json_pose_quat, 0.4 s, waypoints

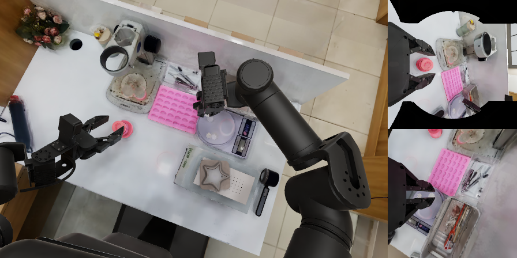R 423 -42 81, -1 2 -100, 42 -91 -2, 20. L 272 244 106, 68 -18 -71, -26 -97 0, 61. Camera 239 -54 780, 16 6 -99, 33 -94 0
{"right": {"position": [0.423, -0.042, 0.081], "rotation": [0.009, -0.977, -0.214, 0.004], "gripper": 0.020}, "left": {"position": [0.272, 0.244, 0.106], "rotation": [0.050, 0.916, -0.121, 0.378], "gripper": 0.061}}

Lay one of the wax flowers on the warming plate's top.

{"right": {"position": [0.426, -0.046, 0.088], "rotation": [0.002, -0.976, -0.218, -0.001], "gripper": 0.012}, "left": {"position": [0.273, 0.244, 0.106], "rotation": [0.049, 0.915, -0.116, 0.383], "gripper": 0.062}}
